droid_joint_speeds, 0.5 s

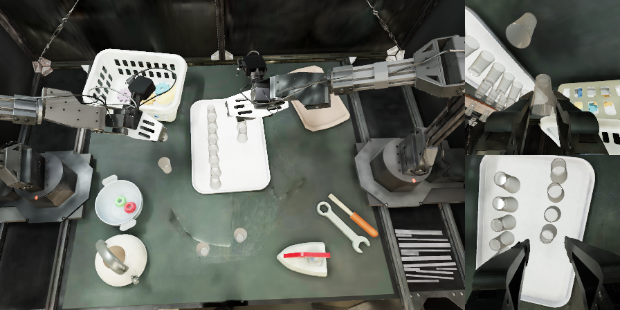R joints -10 6 17 -22 52 80, 142 -65 129, 33 22 -92, 21 -97 -15, 45. L joints 11 -17 50 31 34 -74, 114 176 104, 33 -39 -86, 48 85 -20, 32. Camera -295 -3 842, 41 -2 -91, -5 -100 0

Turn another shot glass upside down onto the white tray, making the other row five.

[-0.26, -0.61, 0.40, 0.06, -0.45, -0.76, 0.24, 0.41, -0.25, -0.19, -1.03, -0.05, 1.05, 0.55]
